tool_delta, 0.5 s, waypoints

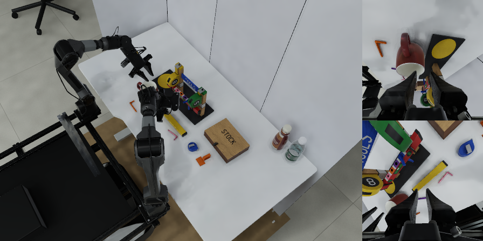R -60 1156 768, 29 91 30, -6 33 -94, 18. L -153 1171 971, 48 85 -22, 62 -15 77, 30. Camera 1291, 0 85 52, 100 0 0

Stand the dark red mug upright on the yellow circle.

R501531523486476535499 L502502505499502500501
